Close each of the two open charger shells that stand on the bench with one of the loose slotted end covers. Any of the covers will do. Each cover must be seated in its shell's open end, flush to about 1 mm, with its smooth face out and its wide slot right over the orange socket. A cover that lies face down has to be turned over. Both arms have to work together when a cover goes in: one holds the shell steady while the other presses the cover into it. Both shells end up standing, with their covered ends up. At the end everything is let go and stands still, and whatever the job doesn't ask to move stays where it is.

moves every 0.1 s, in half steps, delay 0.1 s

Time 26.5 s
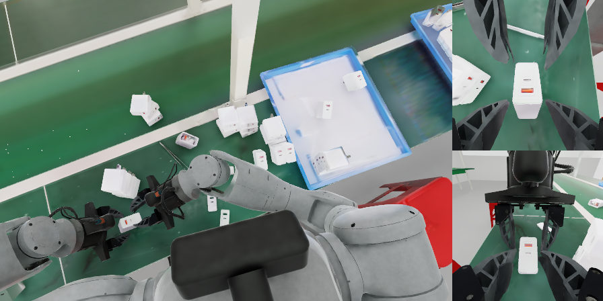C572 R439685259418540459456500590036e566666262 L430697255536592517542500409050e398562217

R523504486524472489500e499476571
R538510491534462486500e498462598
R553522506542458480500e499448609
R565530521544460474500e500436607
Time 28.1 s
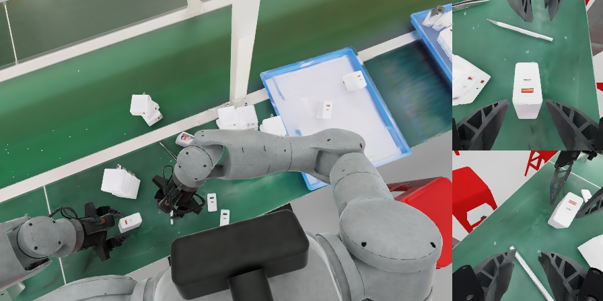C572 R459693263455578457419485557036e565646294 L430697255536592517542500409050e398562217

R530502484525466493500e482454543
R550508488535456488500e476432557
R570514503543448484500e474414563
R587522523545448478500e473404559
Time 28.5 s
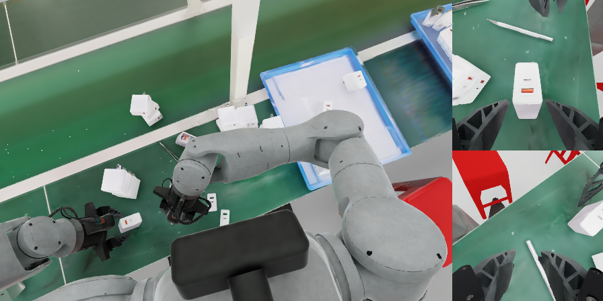C572 R469695261474590465405482527036e562636302 L430697255536592517542500409050e398562217

R597522543544452474500e475400551
R596518555542460473500e479406540
R579512556534470477500e483422526
R551506537521482486500e489450515
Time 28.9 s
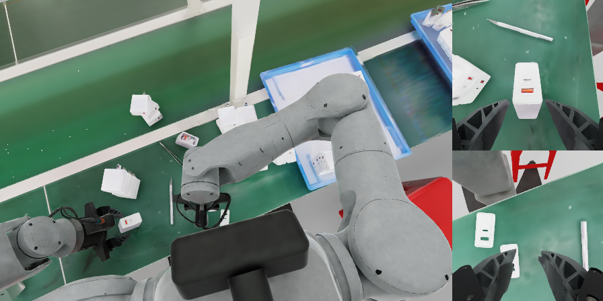C572 R488699270498599488400497495036e559620310 L430697255536592517542500409050e398562217

R520500517508494494500e496478505
R505498504
hold
hold
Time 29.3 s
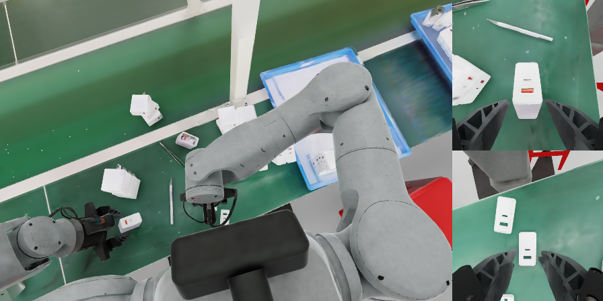C572 R491700272501600491400500492036e558615311 L430697255536592517542500409050e398562217

hold
R500510500e498504499
R501530498e497514497
R503538497e497520495
R504522493e499512497
R501506496
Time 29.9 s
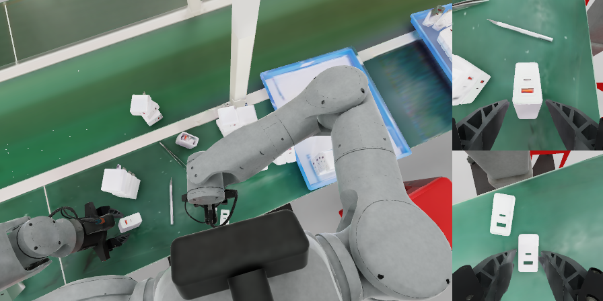C572 R491704272501600491400500492036e557617311 L430697255536592517542500409050e398562217

hold
hold
hold
R498502499500502500482
R500502500500502500482
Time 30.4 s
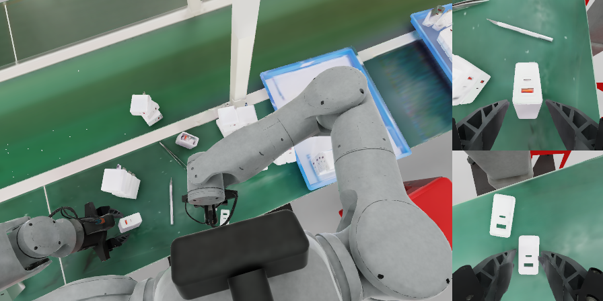C572 R491704272501600491400500492028e557617311 L430697255536592517542500409050e398562217

R501502498500500500490
R501500498500500500495
R500500500500500500495
R500500500500500500495
R500488500500500500505
R500476500
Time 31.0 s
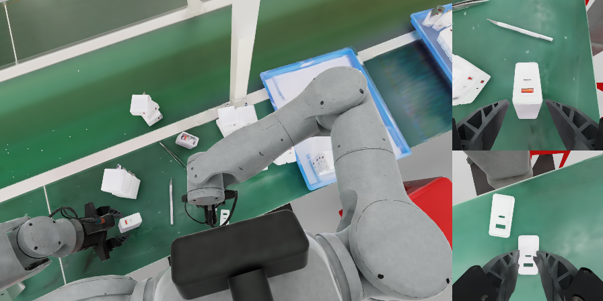C572 R491704271501600491400500492023e557617311 L430697255536592517542500409050e398562217

R497468501
R496476505
R498488506e496476505
R499494504e494480505
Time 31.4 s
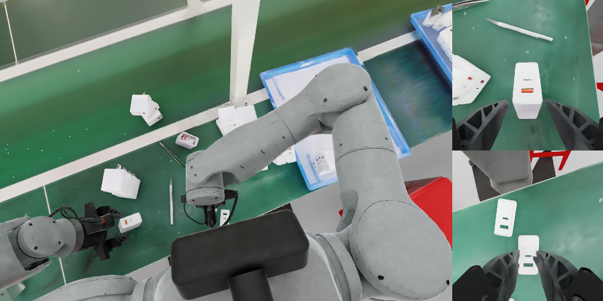C572 R491700271501600490400500493023e557615311 L430697255536592517542500409050e398562217

R501496504
hold
hold
hold
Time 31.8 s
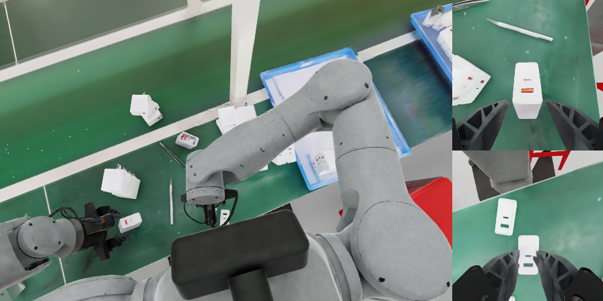C572 R491700272501600491400500493023e557613312 L430697255536592517542500409050e399560218

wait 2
L504490501499502497500e504492501
L515464505497506489500e517474507
L529430513497512482500e536448513
L538402518496518478500e551432516
L548384515498524474500e564426516
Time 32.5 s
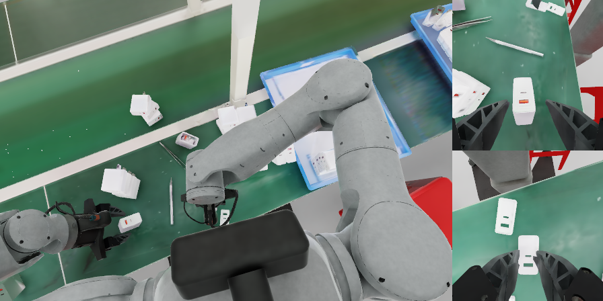C572 R491700272501600491400500493023e557613312 L436684256550586510535491407050e405553220

L547382511501528477500e572428512
L544392501502528482500e571438508
L537414497500524487500e561452505
L521448498500516494500e539472504
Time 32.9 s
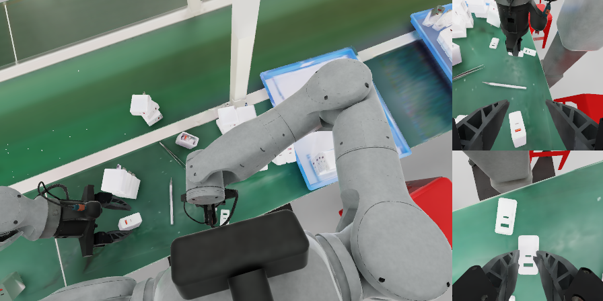C572 R491700272501600491400500493023e557613312 L445662256563578499515487402050e416542222

L508480501501508498500e516490501
L502494501
hold
hold
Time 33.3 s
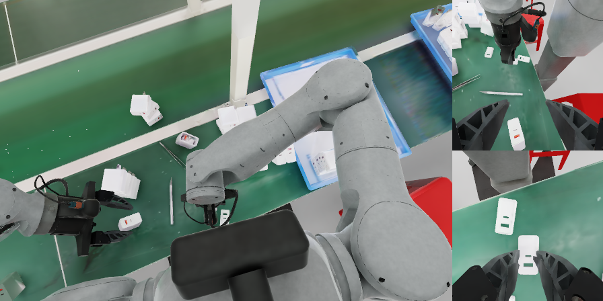C572 R491700272501600491400500493023e557613312 L447659256564577497512487402050e420539223

hold
L494500506e501500504
L477506520500502506500e504500522
L456514539498506514500e508502549
L443520562498512518500e511506573
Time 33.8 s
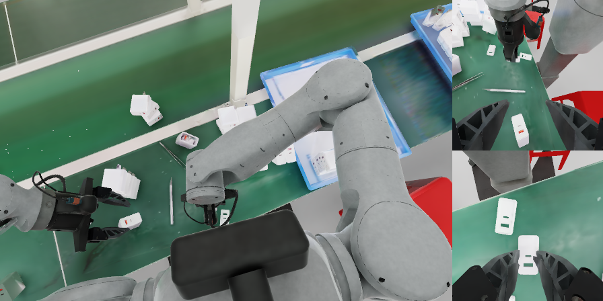C572 R491700272501600491400500493023e557613312 L442660260560580496511487401050e421540228

L442524584500516521500e513516590
L456530606500520519500e517526604
L480536624501524515500e519540613
L510546633505526510500e522554616
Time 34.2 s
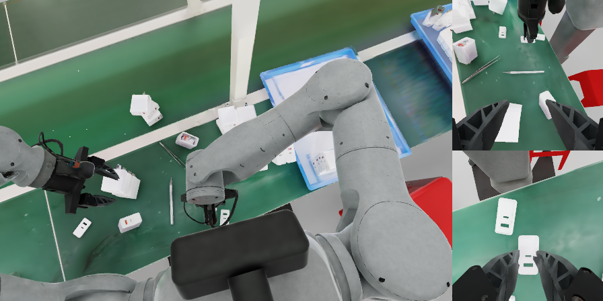C572 R491700272501600491400500493023e557613312 L433666281548587490499489401050e424545247

L545552636508526502500e524564610
L577556629506526495500e524574602
L600556615506524489500e526580590
L610554598507518485500e526578575
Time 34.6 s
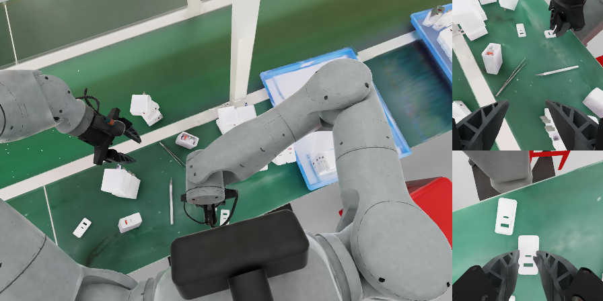C572 R491700272501600491400500493023e557613312 L446676308547587486482495402050e429557267

L605546573507514485500e524568558
L585534548504510487500e517554539
L556520528501506490500e511534524
L522508511e505516510
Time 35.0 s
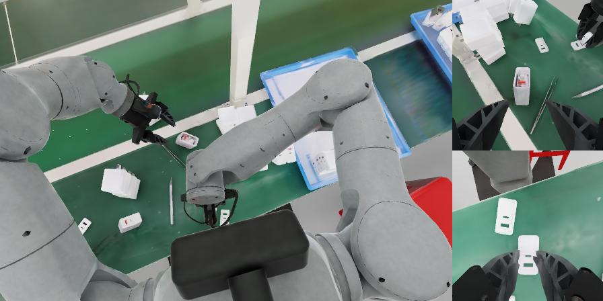C572 R491700272501600491400500493023e557613312 L463683320554583485474500403050e432568276

L504502501
hold
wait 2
L509526499e508514509
L527570496502502501500e517542526
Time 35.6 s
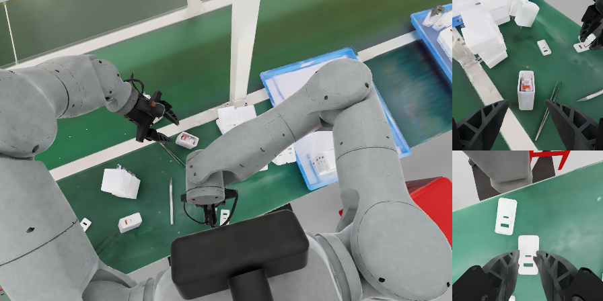C572 R491700272501600491400500493023e557613312 L464684321554583486474501403050e434571278

L531584489e518550529
L517546486e510530516
L503512497
hold
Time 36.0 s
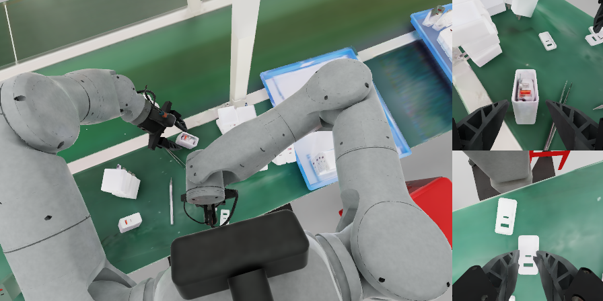C572 R491700272501600491400500493023e557613312 L468695319554583485473501404050e436576281

hold
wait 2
L499500502499500502465
L500500500499500502465
L500500500500500500478
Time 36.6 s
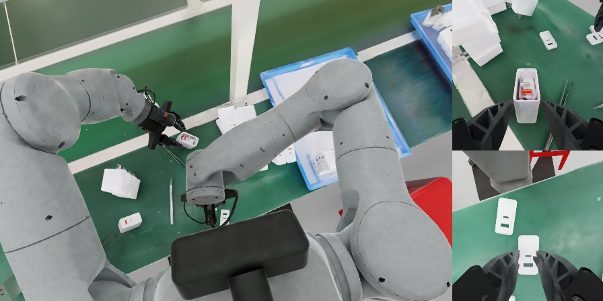C572 R491700272501600491400500493023e557613312 L468695319553583485473500404028e436576281

L500500500500500500488
L500500500500500500488
L500500500500500500488
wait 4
R494500513503496503500e502494501
R482496543514484515500e509474505
R470486576527466527500e521450507
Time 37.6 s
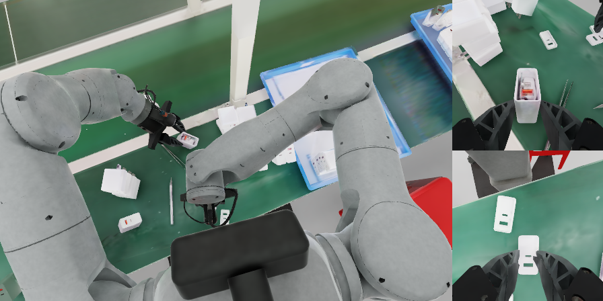C572 R488699275495600495401495487023e558609312 L468695319553583485473500404028e436576281

R466472594535452530500e529430507
R469458593537442529500e535416503
R480448577535436524500e540412498
R498448558531438516500e543414490
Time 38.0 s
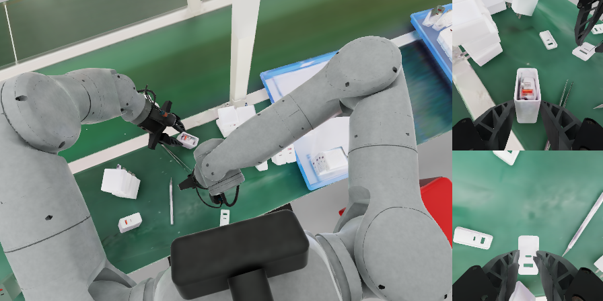C572 R481691292471595512419483444023e564596313 L468695319553583485473500404028e436576281

R511456539525446508500e538424487
R519468525518458502500e530442486
R516480516511474499500e520464490
R510492507505492497500e510486495
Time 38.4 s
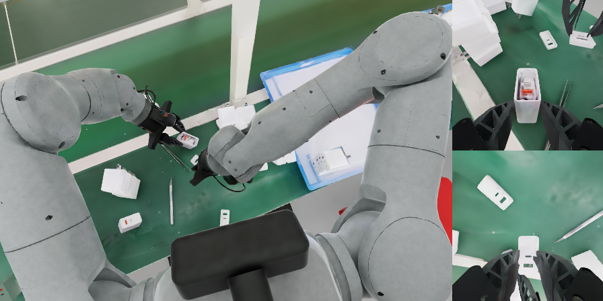C572 R483684297463592514441489420023e570585311 L468695319553583485473500404028e436576281

R503498503
hold
hold
hold
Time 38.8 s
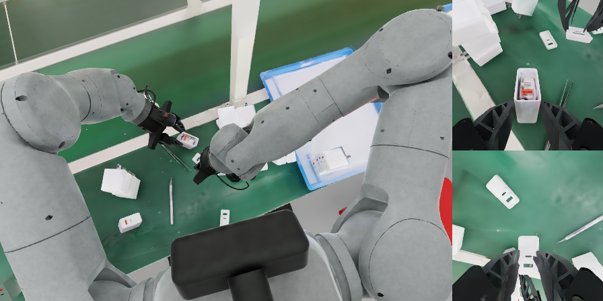C572 R483684298464592515441490420023e570583310 L468695319553583485473500404028e436576281

R491500508499494502500e500502500
R469500530505480504500e493502502
R455502561510468503500e486502504
R456506578511464497500e480502504
R475508586514466490500e478502504
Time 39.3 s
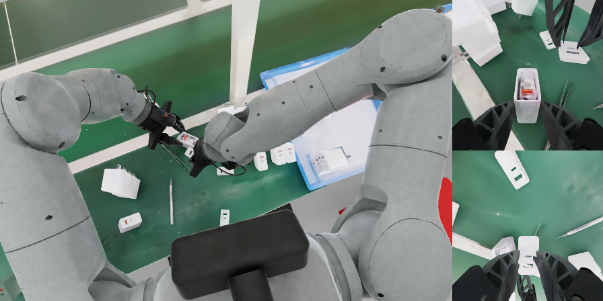C572 R476685307460591511461494408023e569583311 L468695319553583485473500404028e436576281

R490508577512472487500e480500502
R500506552507484490500e487500502
R501502523502496494500e496500501
R499500504
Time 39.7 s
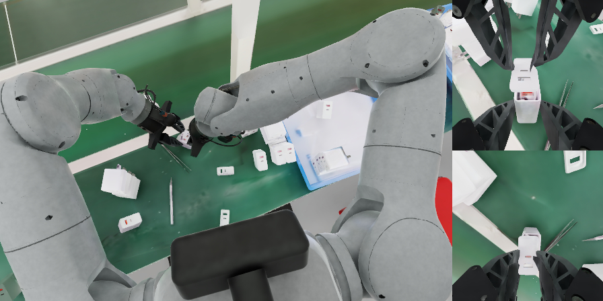C572 R475686318466593512473502404023e566584311 L468695319553583485473500404028e436576281

R498500499
hold
hold
R498504499e497504501
R491510495e491508503
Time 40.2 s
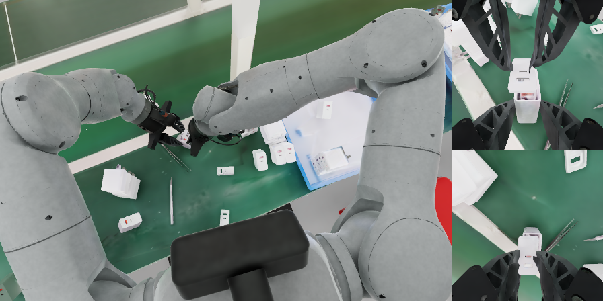C572 R475686318466593511473502404023e565584311 L468695319553583485473500404028e436576281

R490512493497502501500e489510503
R494508494e493506502
hold
hold
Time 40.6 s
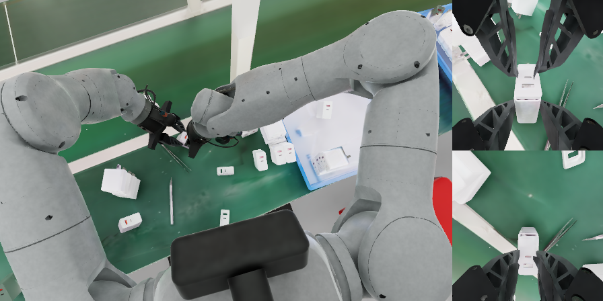C572 R474687317465593511472501404023e564585312 L468695319553583485473500404028e436576281

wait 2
R500504500e497500501
R499508502e496504501
R499508502e496506501
R500504500e497504501
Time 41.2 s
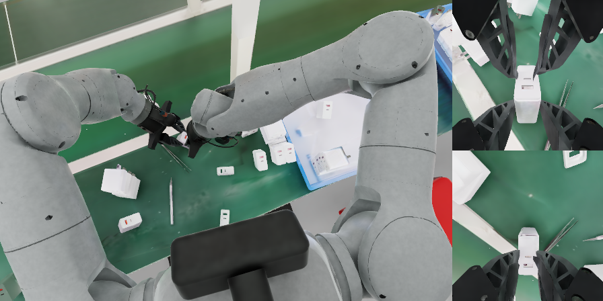C572 R474688317465593511472500404023e564585312 L468695319553583485473500404028e436576281

hold
hold
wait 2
R497500501502500501514
R497500501502500501507
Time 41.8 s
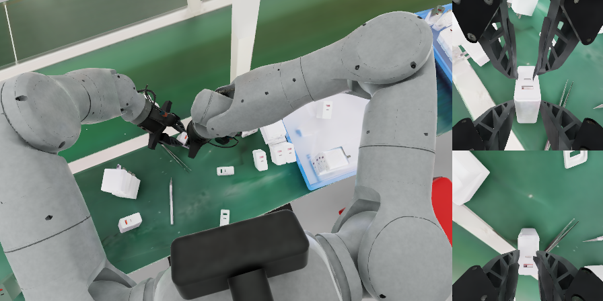C572 R473689317465593511472501404027e564586312 L468695319553583485473500404028e436576281

hold
hold
hold
hold
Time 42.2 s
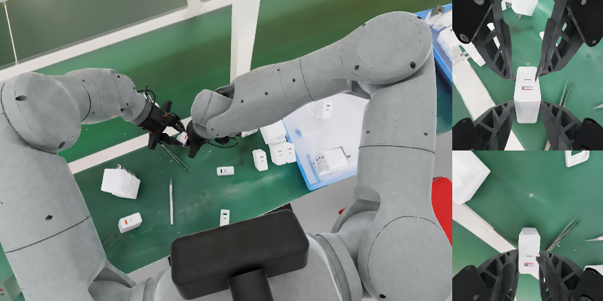C572 R473689317465593511472501404030e564586312 L468695319553583485473500404028e436576281

hold
R504492499
R507486498
R506488502
R503494503
R501496503
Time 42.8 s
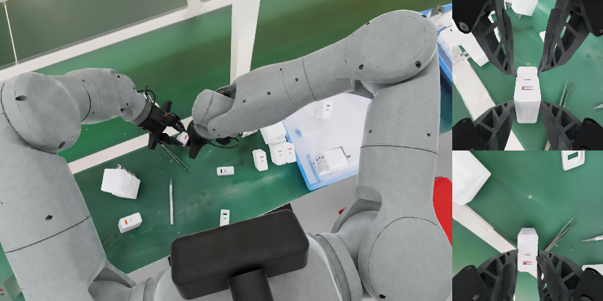C572 R474687317465593511472501404030e565585312 L468695319553583485473500404028e436576281

R501496503
R501496503
R501498503
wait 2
R502500501501500498480
R504504499499500497480
R503504499498500499490
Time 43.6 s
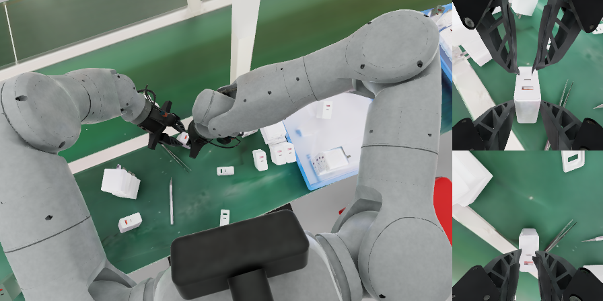C572 R475687317466593511472501404012e565585312 L468695319553583485473500404028e436576281

R501506498
R500510500
R498512499
R496512499
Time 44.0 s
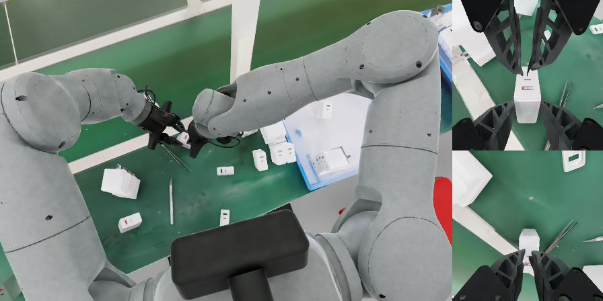C572 R474688317465593511472501404011e565585312 L468695319553583485473500404028e436576281

R498512499
R498514499
R498512499
R501510498
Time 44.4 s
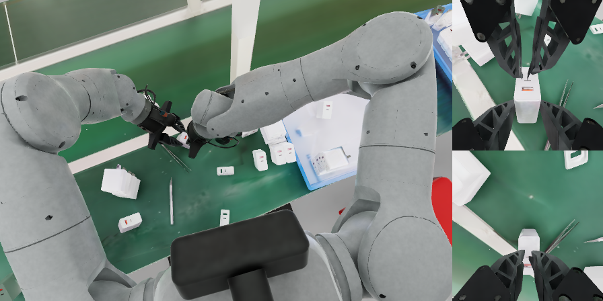C572 R474689317465593511472501404011e564586312 L468695319553583485473500404028e436576281

R503506499
R501506498
R501506498
R503506499
R503506497
R503506497
R503506499
R503506499
R503506497
R503506497
R503506499
R503506499
R514478496e516484495
R537424489e552452483
R540408487e562442476
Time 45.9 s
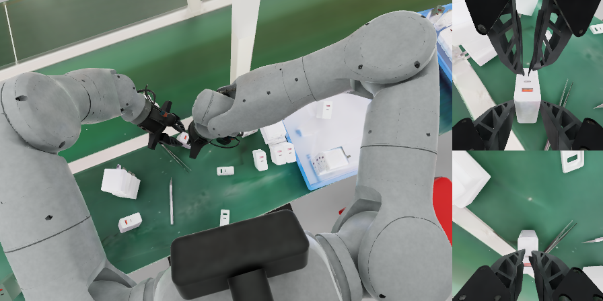C572 R478684315467594509472500404011e566583311 L468695319553583485473500404028e436576281

R515444499e534468486
R504486499
hold
hold
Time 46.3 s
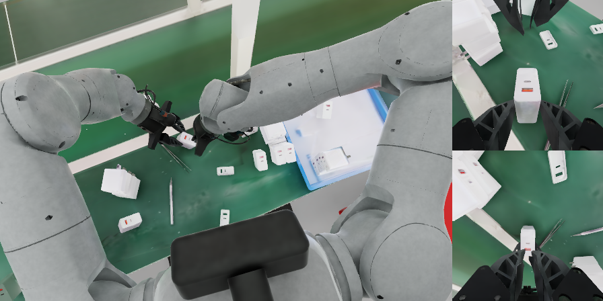C572 R480676315466593511472501404011e572578309 L468695319553583485473500404028e436576281

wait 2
R502500501500500500538 L500500500500500500523
R502500501500500500538 L500500500500500500523
R500500500500500500524 L500500500500500500515
R500500500500500500506
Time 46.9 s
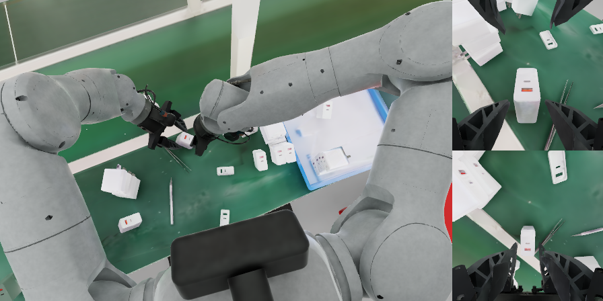C572 R480676315466593511472501404048e572578309 L468695319553583485473500404049e436576281

hold
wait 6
L491464503e495478490
L477398507e486434466
L475380513e484424457
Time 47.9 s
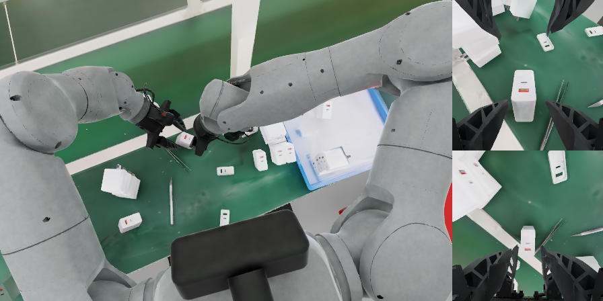C572 R480676315466593511472501404049e572578309 L466686319553583483472499404049e435572279

L488432513e493456475
L499484502
hold
hold
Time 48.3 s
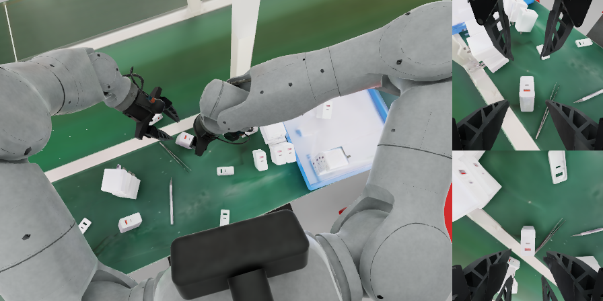C572 R480676315466593511472501404049e572578309 L464678320553583485473500404049e434565275

hold
hold
hold
hold
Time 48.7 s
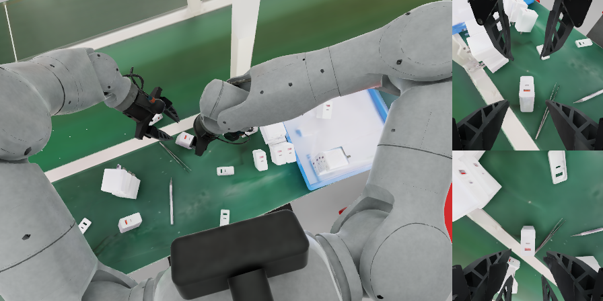C572 R480676315466593511472501404049e572578309 L465678320553583485473500404049e434565275

hold
hold
hold
hold
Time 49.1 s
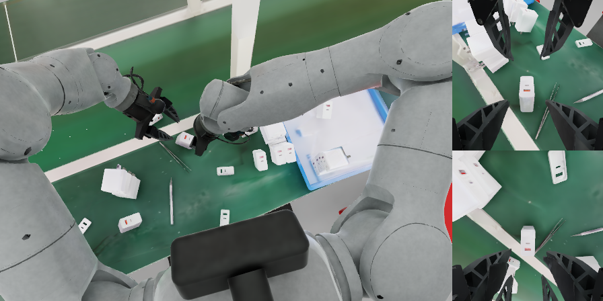C572 R480676315466593511472501404049e572578309 L465678320553583485473500404049e434565275

hold
hold
hold
hold
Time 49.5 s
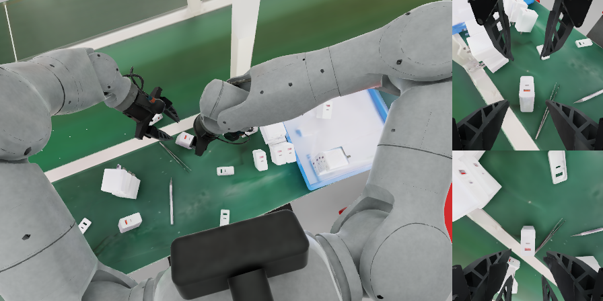C572 R480676315466593511472501404049e572578309 L465678320553583485473500404049e434565275

done
